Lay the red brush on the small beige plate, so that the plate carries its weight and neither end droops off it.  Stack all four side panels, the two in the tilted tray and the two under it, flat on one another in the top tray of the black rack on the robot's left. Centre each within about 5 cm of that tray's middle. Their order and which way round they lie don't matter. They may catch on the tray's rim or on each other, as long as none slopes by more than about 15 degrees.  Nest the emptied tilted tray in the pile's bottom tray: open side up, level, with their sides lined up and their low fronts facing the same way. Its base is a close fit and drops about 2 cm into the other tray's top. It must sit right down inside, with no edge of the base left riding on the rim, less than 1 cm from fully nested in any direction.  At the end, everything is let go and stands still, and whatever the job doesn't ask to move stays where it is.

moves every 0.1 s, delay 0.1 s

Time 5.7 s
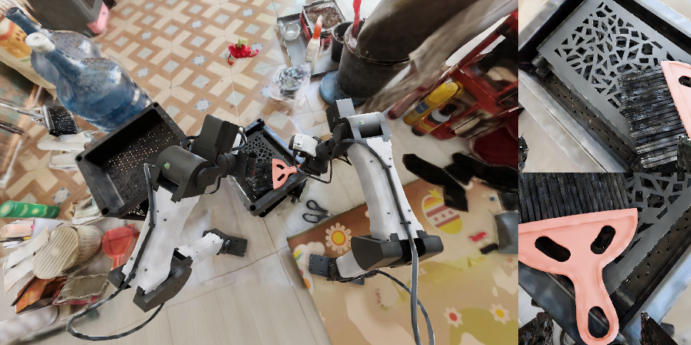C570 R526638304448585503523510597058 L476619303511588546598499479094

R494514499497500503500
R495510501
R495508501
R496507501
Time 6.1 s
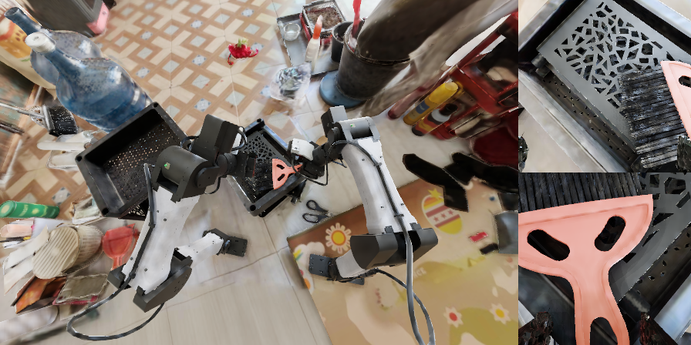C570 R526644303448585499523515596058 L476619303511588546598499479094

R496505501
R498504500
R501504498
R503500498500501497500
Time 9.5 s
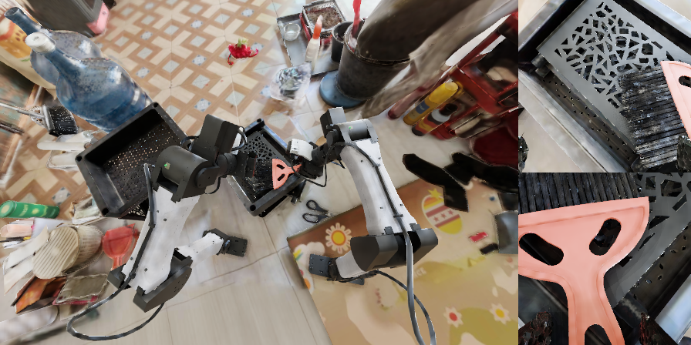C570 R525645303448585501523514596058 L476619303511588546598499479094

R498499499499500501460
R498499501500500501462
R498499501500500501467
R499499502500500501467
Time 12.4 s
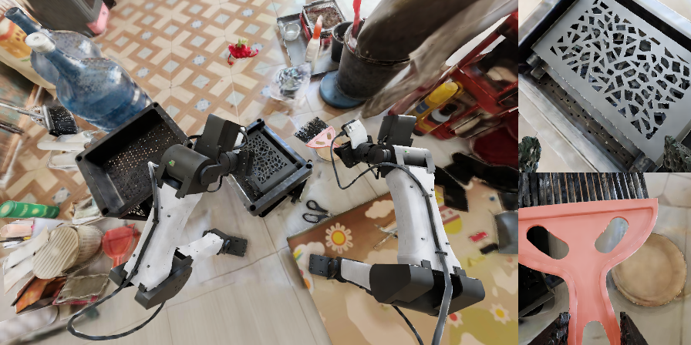C570 R565643321470578556588500548033 L478622305513588545597497477078

R523516528513508500490 L524511533505511492482
R522524527512507500490 L526509534507512491482
R525532525511508501490 L528512539507513491490
R521525524510506501490 L524510532506511492500
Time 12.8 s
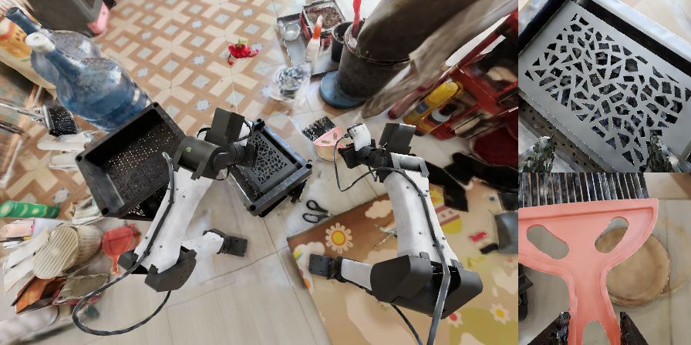C570 R571651323476575561592498540033 L483628314522587544595491470060

R520528524510506500490 L525511532506511492484
R519532524511505500490 L525513532506511491485
R521539522510506500490 L526517535506512491492
R517530520509505500490 L521513528505509493500
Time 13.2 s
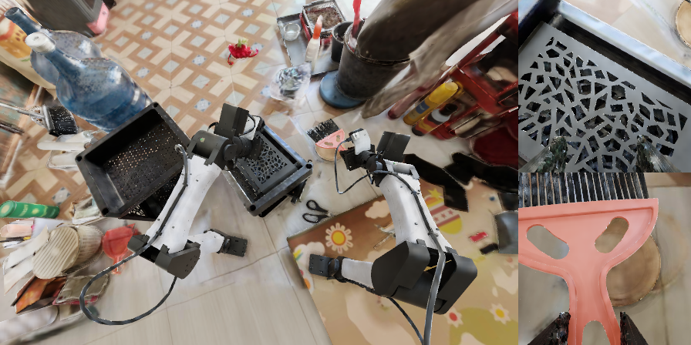C570 R576661325479574564594497534033 L490634322532584543591485462045

R514527520509503500490 L518518521506508494495
R511523520511502499490 L515519515506507495495
R510527518510502500490 L513523512506506495500
R508524515508502500490 L511512512506505496500
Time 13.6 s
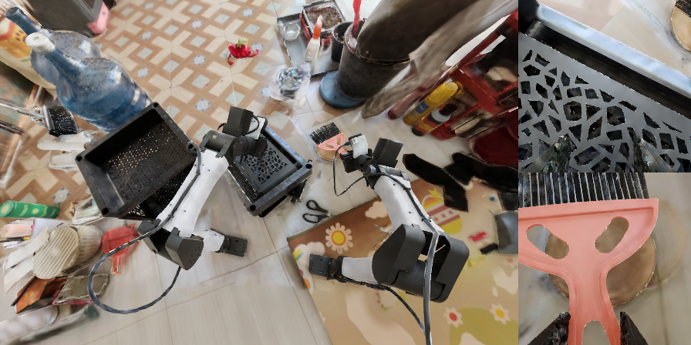C570 R579670327482573566595496531033 L493643327537583541589482457041

R506518514508501500490 L509509511506504496500
R505513515508500500490 L508507509506503497500
R505513514508500500490 L506511506504503498500
R504515511506500501490 L505509505504503498500
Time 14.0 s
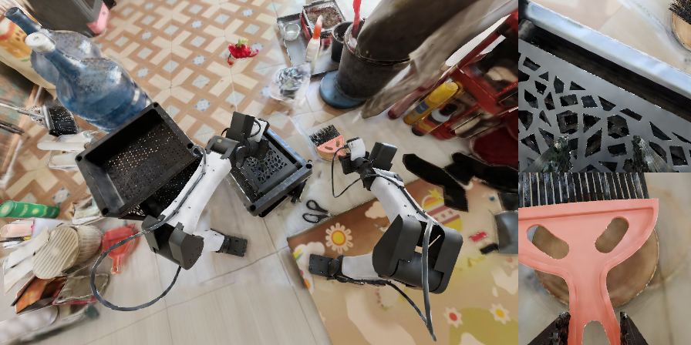C570 R580676328483572567595495530033 L495648328539582542588481456041

R503515509506500501490 L505505505504503498500
R503513509506500501490 L506505505504503498500
R502512510506500501490 L505504504504503498500
R502513509506500501490 L505505504504503498500
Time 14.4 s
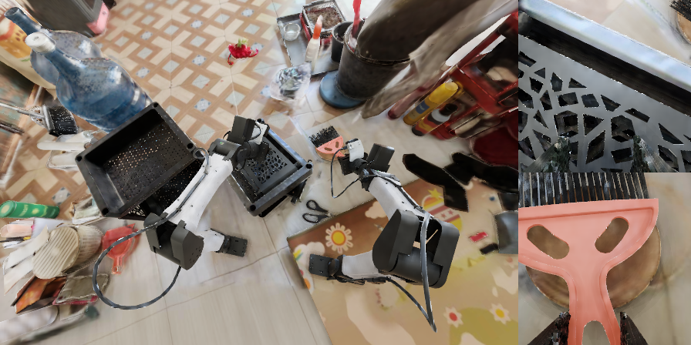C570 R580679328483572568595495529033 L495652328539582542588481456041

R502512509506500501490 L505504503504503498500
R502510508505500501490 L505500504504502498500
R502507509505500501490 L505497504504503498500
R502505508505500501490 L505495504504502498500
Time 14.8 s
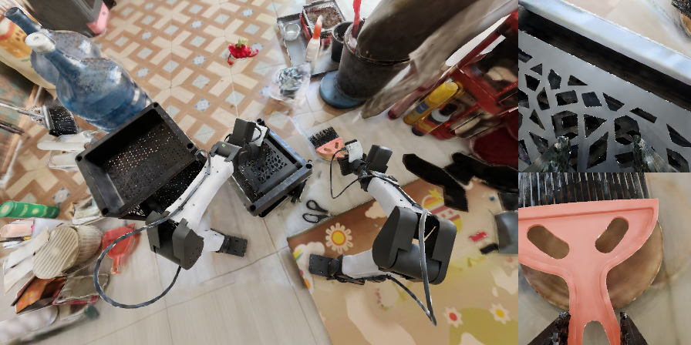C570 R580681328483571568595495529033 L495654328539582542588481456041

R502505508506500501490 L505495503503502498500
R502505508505500501490 L504496502503502499500
R502506508505500501490 L504496502503502499500
R501506508505500501490 L504496503503502499500
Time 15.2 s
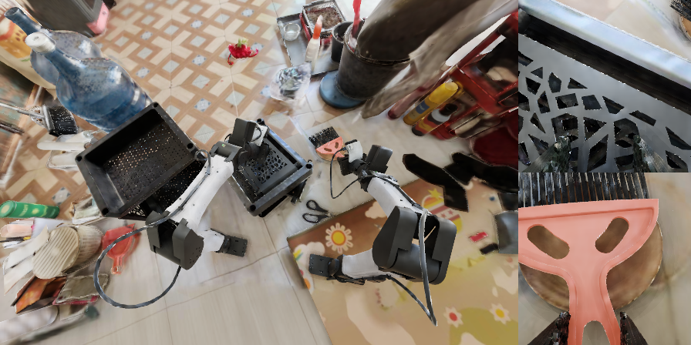C570 R580681328483571568595494529033 L495654328540581543587481456041

R502506508505500501490 L503496503503502499500
R502506508505500501490 L503496503503502499500
R501506507505500501490 L503496503503502499500
R501506507505500501490 L504496503503502499500
R502506507505500501490 L504496503503502499500
R502506507505500501490 L503497502502502499500
R501506508505500501490 L503497502502502499500
R501506507505500501490 L503497502502502499500
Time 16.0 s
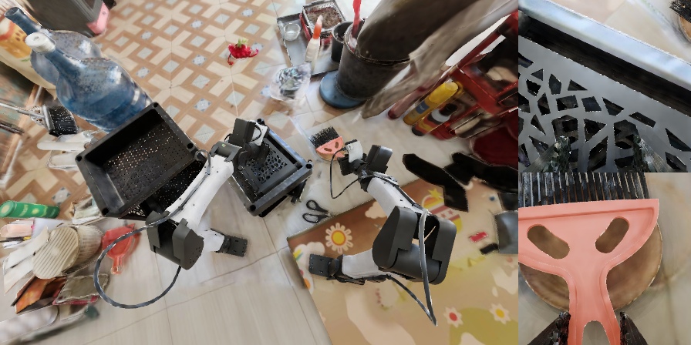C570 R581681328483571569595494529033 L495654328540581543587481455041

R501506507504500501490 L503497501502502499500
R501506507504500501490 L503497501502502499500
R501506507504500501490 L503497502502502499500
R501506507504500501490 L503497501502502499500
R501506507504500501490 L503497501502502499500
R501506507504500501490 L503497501502502499500
R501505507504500501490 L503497501502502499500
R501500506505500501490 L503497501502502499500
R501496507505499500490 L503497501
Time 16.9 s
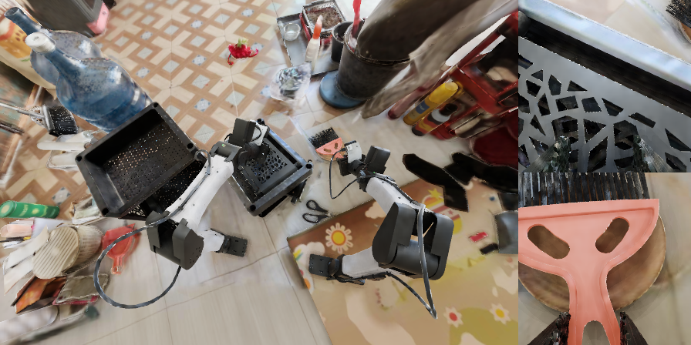C570 R581684329483571568596495529033 L495654329540580544587481455041

R501494507505499500490 L502498501
R501494506505499500490
R501494506505499500490
R500494506504499500490
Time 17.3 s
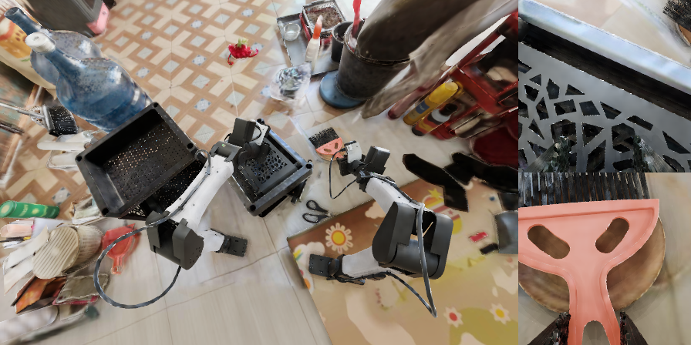C570 R581684329484571569596495528033 L496653329541580544587481454041

R500495505504499501490
R500495505504499501490
R500495505504499501490
R500495505504499500490
R500500506504499500490 L501504502
R501505507505499500490 L501509505501500499500
R502510507505499500490 L501513507
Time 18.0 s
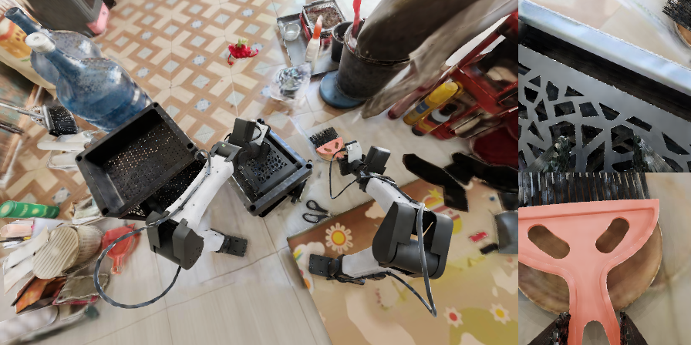C570 R581684329484570569596494528033 L496653329541579544586481454041

R503511507505499500490 L502515507
R502504507505499500490 L502515506
R501498507505499500490 L501516505
R500498504504499500522 L501516503
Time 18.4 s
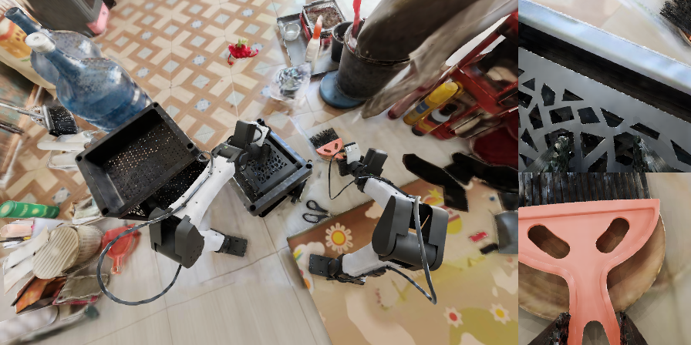C570 R582688330484569570596494528033 L497657330542579545586481453041

R500498504503499500522 L501515503
R502483503503500500520 L501511503
R504471501 L501509502
R506461500502501501500 L500508501
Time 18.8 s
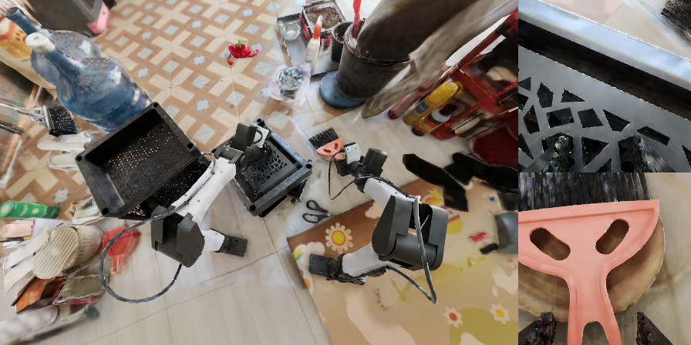C570 R582688330484570570596494528054 L497659330543578546586481453041

R506459503503500500500 L500508501
R505453507505500499500 L499506501498499501500
R504457507505500499500 L499505501
R503461504504500499500 L499504501
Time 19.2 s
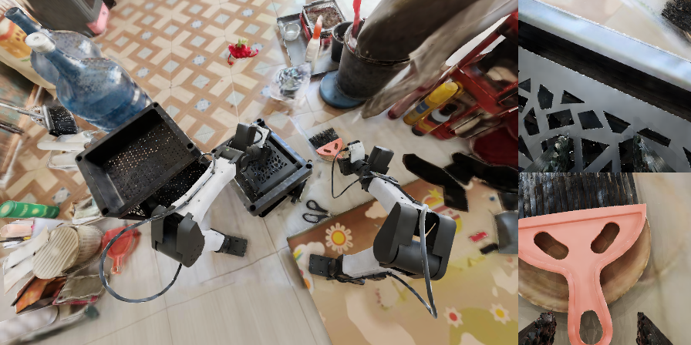C570 R583682329485571569596495526054 L497659331543578546586481453041

R504462505504500499500 L499503501
R504463506504500499500 L500502501
R504464506505500499500
R504466505505500499500 L499501501
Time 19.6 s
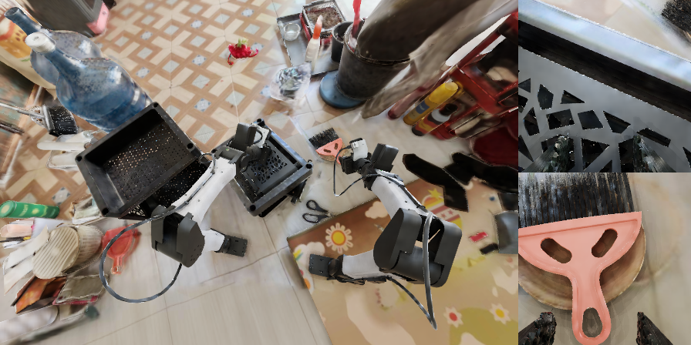C570 R584678328485572568597496526054 L497659331543578546586481453041

R504466505505500498500 L499501502
R504465506505500498500 L499500502
R504465507506500498500
R504468507506500498500
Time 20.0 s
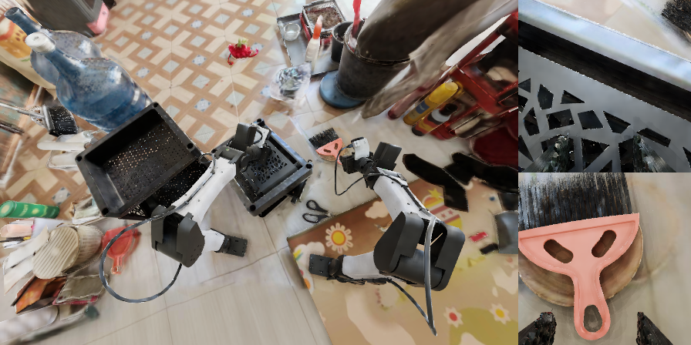C570 R584675328485572567597497525054 L497659331543578546586481453041

R504471507506500498500
R504473507506500498500
R504473507506500498500
R504472508507500498500
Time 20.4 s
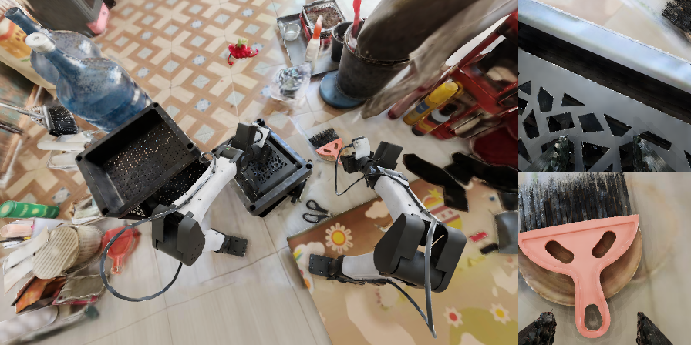C570 R584675328485573567597497525054 L497659331543578546586481453041

R504472508507500498500 L498500499
R504472508507499498500 L498501498
R504472508507499498500 L499501499
R503472508507499498500
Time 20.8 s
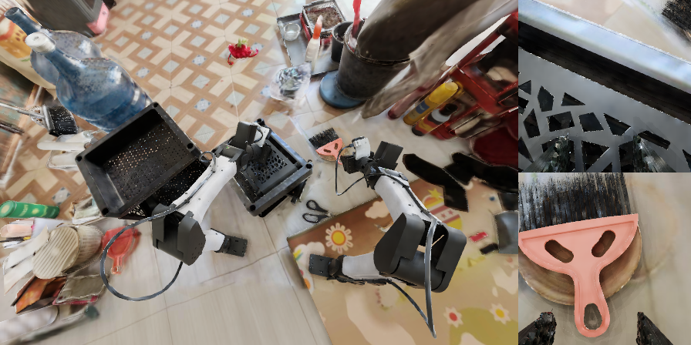C570 R584675328485573567597497525054 L497659331542579545586481453041

R503472508507499498500
R502472509507499498500
R502472508507499498500
R502472508507499498500
R500500500500500500500 L500500500
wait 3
L499500501500500500460
L499500500500500500460
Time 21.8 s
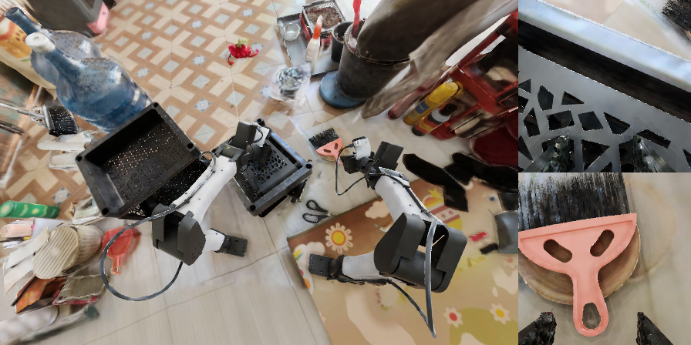C570 R585675327485573567597497525054 L497659331542579545586481453028

L500500500500500500473
L501500500500500500473
L500500500500500500473
L500485500
L499470501
L500463501
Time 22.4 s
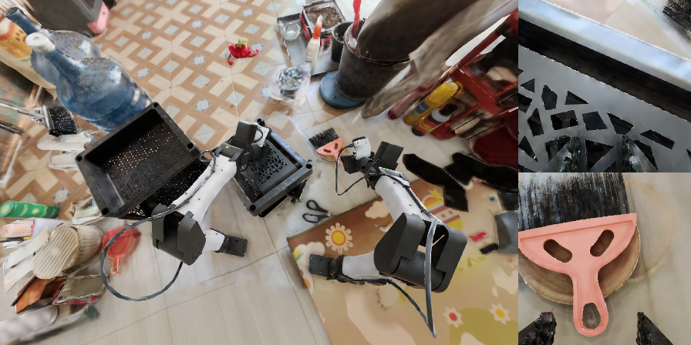C570 R585675327485573567597497525054 L497656331542579544586481453028

L499458500
L498459496
L497463495
L497462495
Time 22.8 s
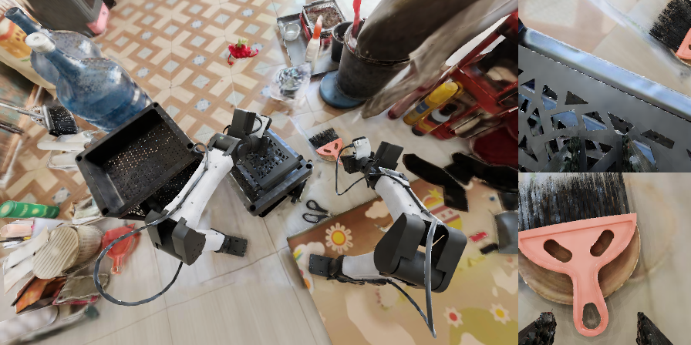C570 R585675327485573567597497525054 L497644333542578546586481453028

L497464494
L497465495497499501490
L495464496497498501490
L493464495497496501490
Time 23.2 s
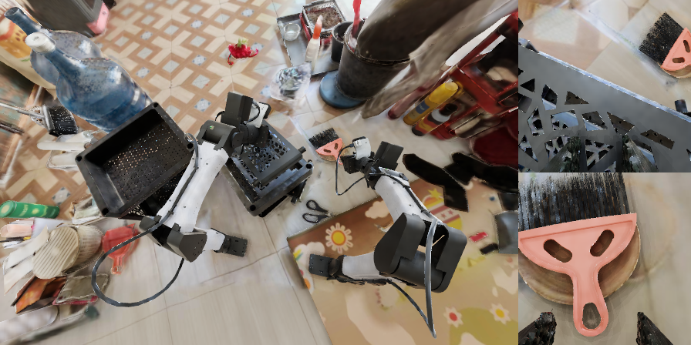C570 R585675327485573567597497525054 L497629333542577547586482453028

L492463495496494501490
L492476495496495501490
L490476495496494501490
L488476495495493502490
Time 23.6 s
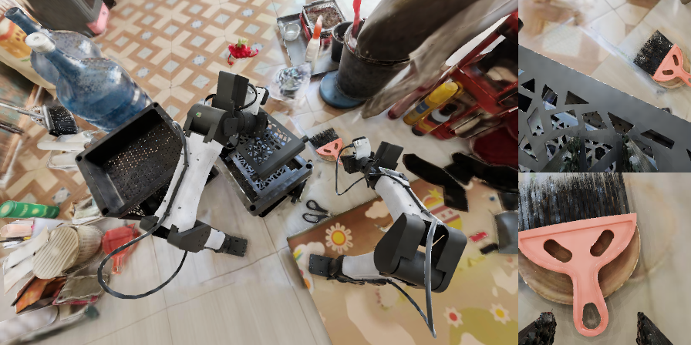C570 R585675327485573567597497525054 L496616333541577549588481456028

L487466498497491502490
L488474497498493501490
L480479495499490500490
L473482496500488500490
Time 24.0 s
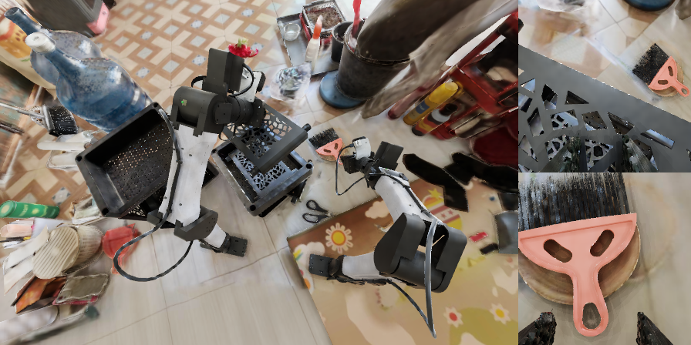C570 R585675327485573567597497525054 L495605334539576552590481460028

L470476501503485499490
L463475504505483498490
L458481504504481498490
L457486505503482499490
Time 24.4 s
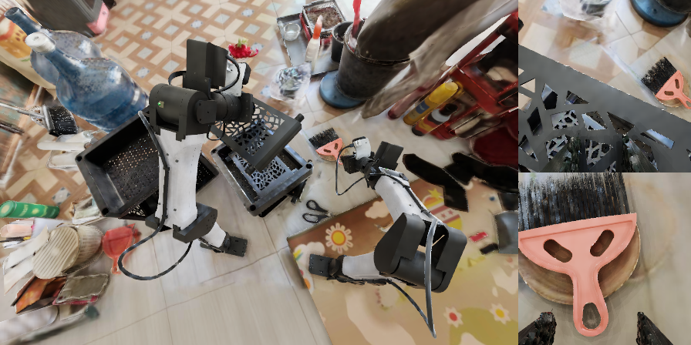C570 R585675327485573567597497525054 L486598334533574559594481471028

L454486502503481499490
L453484500504481499490
L453486499504481500490
L451485497504481500490
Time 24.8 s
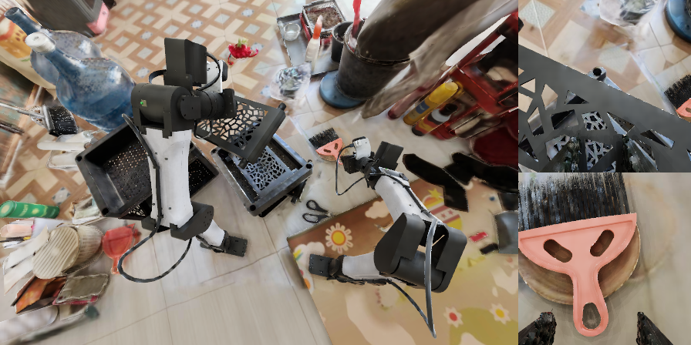C570 R585675327485573567597497525054 L473598337521575563598481489028

L450483496505481500490
L450483494505481500490
L450481493506480500490
L451480492507480501490
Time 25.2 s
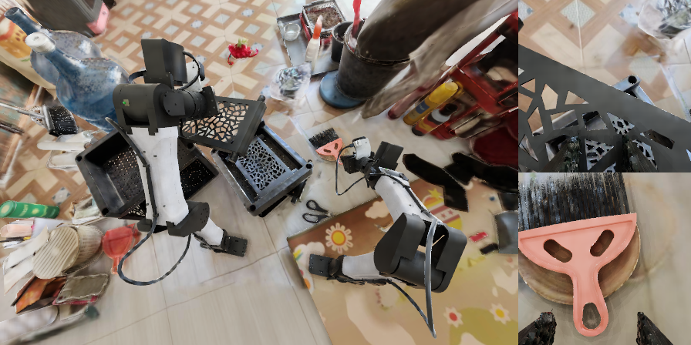C570 R585675327485573567597497525054 L458598339509576564598482508028

L453480491507481501490
L452480490507481501490
L451481489507480501490
L452481489507481501490
